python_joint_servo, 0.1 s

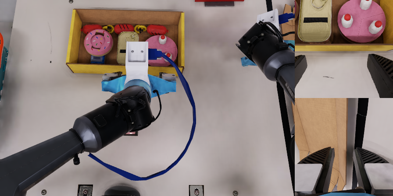R joints 7 113 -74 -49 58 32, 406 -392 200, 19 -62 -76, 2 77 -63, 32. L joints -53 110 -77 36 45 -73, 353 -7 212, 55 -3 -83, -3 -100 2, 94. Camera 122 -29 834, 27 1 -96, 0 -100 -1
right.servo_j([0.118, 1.973, -1.284, -0.851, 1.019, 0.563])
right.gripper.move(0.032)
left.servo_j([-0.930, 1.919, -1.341, 0.627, 0.784, -1.279])
left.gripper.move(0.094)

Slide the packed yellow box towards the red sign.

right.servo_j([0.118, 1.973, -1.284, -0.853, 1.019, 0.564])
left.servo_j([-0.926, 1.994, -1.307, 0.677, 0.728, -1.351])
left.gripper.move(0.096)
